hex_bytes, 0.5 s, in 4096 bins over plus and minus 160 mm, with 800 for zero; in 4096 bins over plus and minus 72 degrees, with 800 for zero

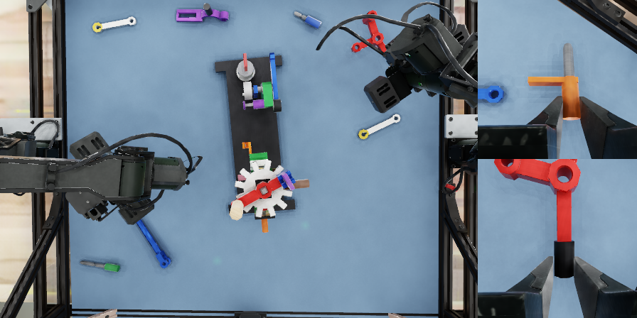R 304 635 175, -7 93 36, 80 -17 58, 16. L -296 643 -65, -50 84 -21, -57 -13 81, 14. Camera 697, -3 100 -2, 100 3 0

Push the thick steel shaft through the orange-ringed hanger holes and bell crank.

8027FE7FC800800800FFF5AB67D59F8E85CF585FFF
